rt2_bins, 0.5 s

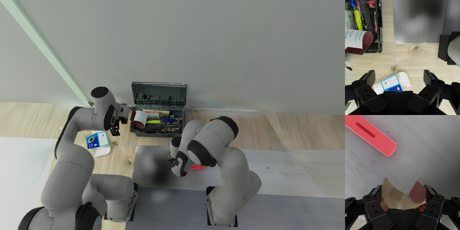R 239 -31 41, -6 -3 -100, -66 75 2, 69. L 320 303 396, -3 0 -100, -100 0 3, 85. Camera -99 -18 1357, 47 3 -88, 5 -100 -1

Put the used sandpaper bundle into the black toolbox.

0 129 128 142 128 128 128 169 128 128 128 128 128 128 0
